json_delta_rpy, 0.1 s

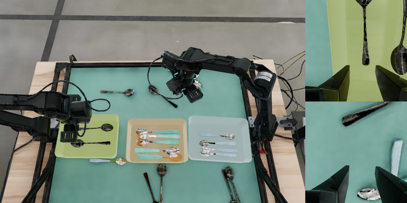R 193 -139 81, 0 -1 -100, 89 46 0, 29. L 36 319 101, 12 -2 -99, -99 0 -12, 30. Camera -290 -16 1016, 42 2 -91, 0 -100 -2

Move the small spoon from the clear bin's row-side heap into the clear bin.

{"right": {"position": {"x": 16.1, "y": -3.4, "z": -2.9}, "rotation": {"roll": -0.1, "pitch": 0.1, "yaw": 0.8}, "grip": 0.38}, "left": {"grip": 0.38}}
